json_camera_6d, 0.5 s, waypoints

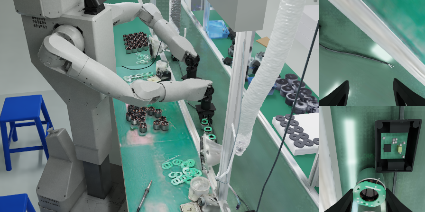R 256 80 2135, 0 82 57, 98 -10 15, 42. L 188 -89 2254, 1 82 57, -79 -34 50, 56. Camera 1307, 0 -83 -56
{"right": {"position": [0.256, 0.080, 2.135], "rotation": [-0.178, -0.558, 0.810, 0.984, -0.097, 0.150], "gripper": 0.042}, "left": {"position": [0.188, -0.089, 2.254], "rotation": [-0.609, 0.455, -0.650, -0.793, -0.342, 0.504], "gripper": 0.056}}

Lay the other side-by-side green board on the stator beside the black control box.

{"right": {"position": [0.256, 0.074, 2.132], "rotation": [-0.177, -0.559, 0.810, 0.984, -0.096, 0.149], "gripper": 0.000}, "left": {"position": [0.188, -0.090, 2.254], "rotation": [-0.609, 0.455, -0.650, -0.793, -0.342, 0.504], "gripper": 0.058}}
